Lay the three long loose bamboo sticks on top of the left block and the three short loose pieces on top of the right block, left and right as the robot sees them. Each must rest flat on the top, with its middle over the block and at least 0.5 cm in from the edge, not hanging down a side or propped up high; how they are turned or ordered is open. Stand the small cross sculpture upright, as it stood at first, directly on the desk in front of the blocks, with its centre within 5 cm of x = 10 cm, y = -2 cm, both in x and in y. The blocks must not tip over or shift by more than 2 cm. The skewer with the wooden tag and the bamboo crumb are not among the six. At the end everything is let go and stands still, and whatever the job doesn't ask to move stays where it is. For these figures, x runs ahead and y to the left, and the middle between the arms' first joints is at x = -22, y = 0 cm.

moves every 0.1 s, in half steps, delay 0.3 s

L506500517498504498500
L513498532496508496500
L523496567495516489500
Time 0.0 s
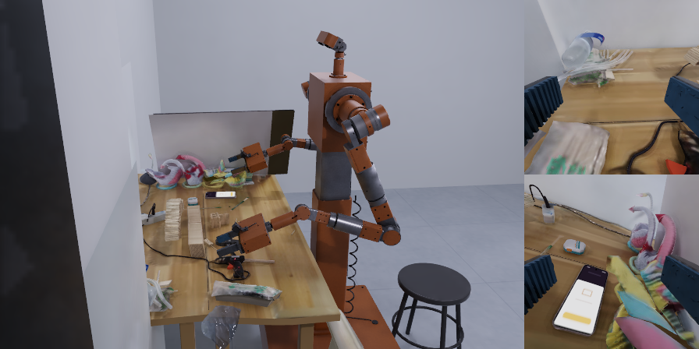C520 R465685793406533490480470593088e608669826 L469685593407536489489503599088e613681607

L534494594494524485500
L538492611492532481500
L541494621491538477500
L540492623491540477500
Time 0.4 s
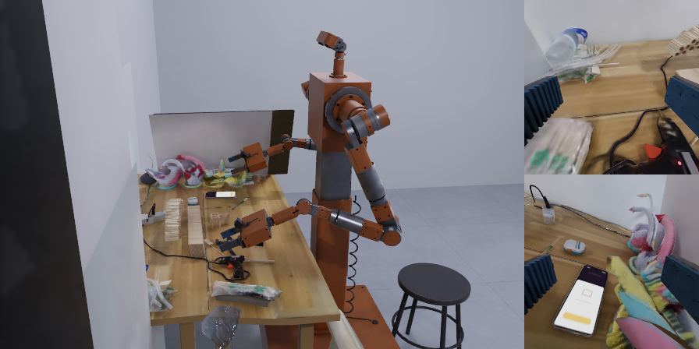C520 R465685793406533490480470593088e608669826 L472685605409541497499505600088e613681606

L538490623490540479500
L536488623490540479500e411514490
L537488621490540479500e395514506
L536488623491542477500
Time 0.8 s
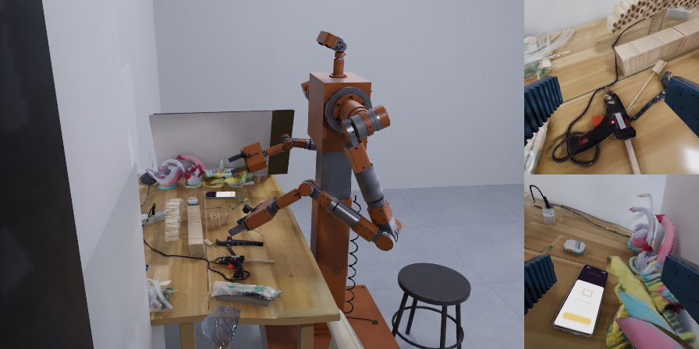C520 R465685793406533490480470593088e608669826 L481686631420558517528510596088e605682601

L534488623493540477500
L535486621492540479500
L535488619492540479500
L527488600492534481500e429488597
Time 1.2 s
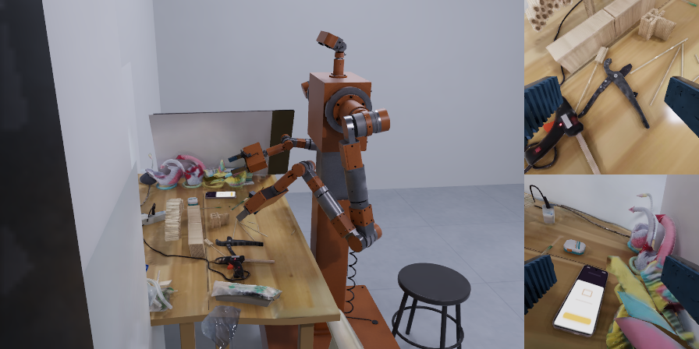C520 R465685793406533490480470593088e608669826 L491685657441574534557509581088e584684604

L521488583494528485500e453486597
L514492556499516490500
L508496535499510494500
L504498515
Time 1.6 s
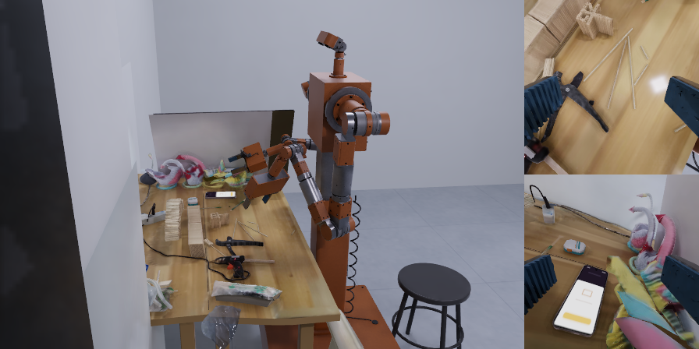C520 R465685793406533490480470593088e608669826 L498684680465584541579503562088e564683620

Le508500515
Le513502512
hold
hold
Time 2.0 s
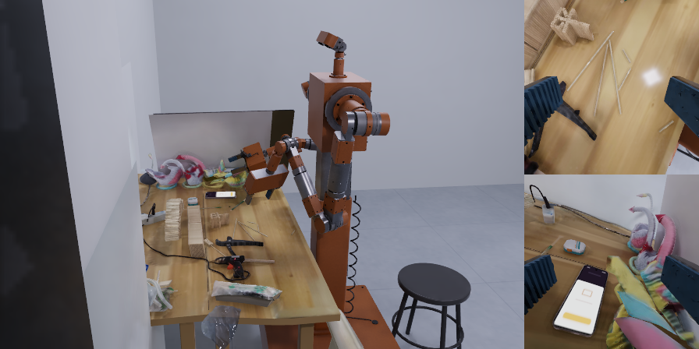C520 R465685793406533490480470593088e608669826 L499683686471586542583501556088e561681628

hold
L504512500500500500460
L506526503500500500460
L512558501489496491460
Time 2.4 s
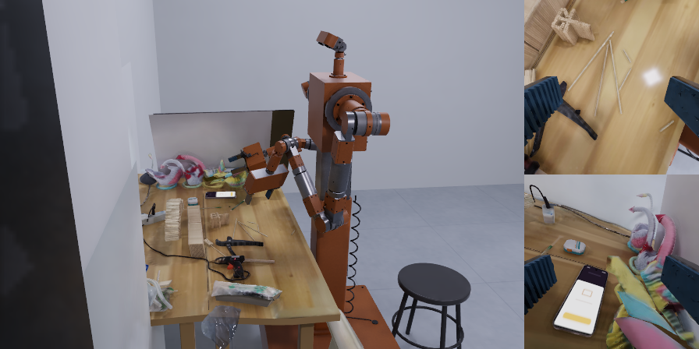C520 R465685793406533490480470593088e608669826 L500683687471586542583500556088e562681629

L516582502478492481460e528500535
L518592504467490474468e511492562
L517596506461486467480
L512580503461486467492
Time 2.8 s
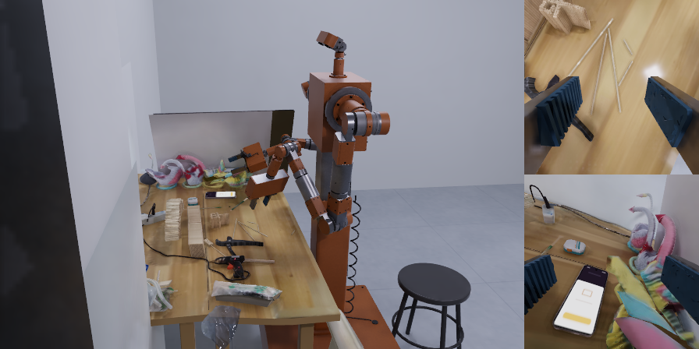C520 R465685793406533490480470593088e608669826 L501694687475591534581500559041e564681631

L506560501463488470500
L500540502478494481500
L498522502491498493500
L500510500e505498511
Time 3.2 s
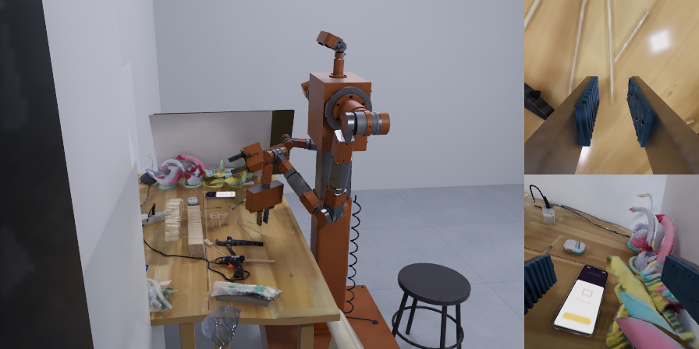C520 R465685793406533490480470593088e608669826 L505713687497600504575500566023e562678641

Le509500507
hold
hold
hold
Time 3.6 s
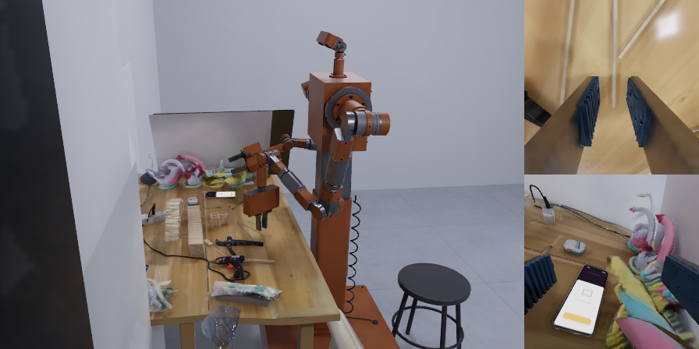C520 R465685793406533490480470593088e608669826 L504715687500600499574501567022e560676645

L502504500
L500508500
L500508500
L500508500
L500506500
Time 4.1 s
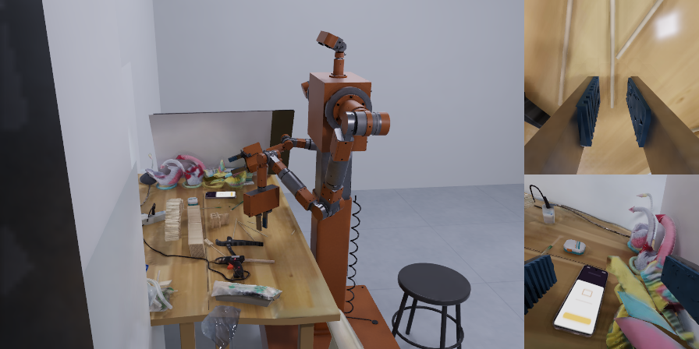C520 R465685793406533490480470593088e608669826 L504715687500600499574500567022e560676646

L502506500
L502506500
L500508500
L500506500
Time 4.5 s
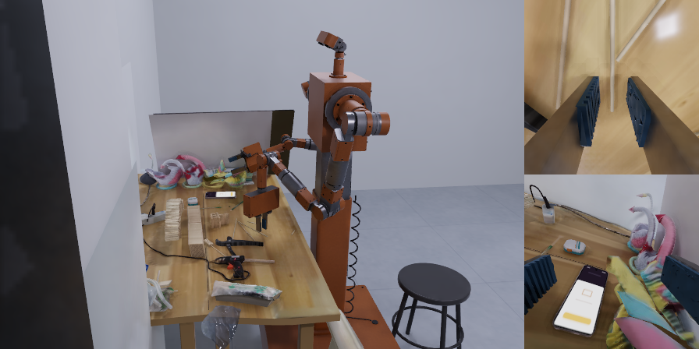C520 R465685793406533490480470593088e608669826 L504717687500600500574500568022e560676645

L500506498
L500506500
L500506500
L500506500
